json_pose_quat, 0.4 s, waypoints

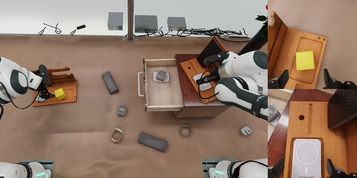R 455 -397 249, 32 12 -94, 35 -94 0, 88. L 456 473 116, 11 -27 -96, -92 -40 0, 74. Camera 14 7 1021, 45 -3 -89, -1 -100 2
{"right": {"position": [0.455, -0.397, 0.249], "rotation": [0.029, -0.969, -0.175, -0.171], "gripper": 0.088}, "left": {"position": [0.456, 0.473, 0.116], "rotation": [0.081, 0.829, -0.540, 0.121], "gripper": 0.074}}

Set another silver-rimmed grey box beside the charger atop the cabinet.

{"right": {"position": [0.446, -0.400, 0.264], "rotation": [0.029, -0.970, -0.175, -0.165]}, "left": {"position": [0.464, 0.461, 0.102], "rotation": [0.073, 0.844, -0.519, 0.111]}}
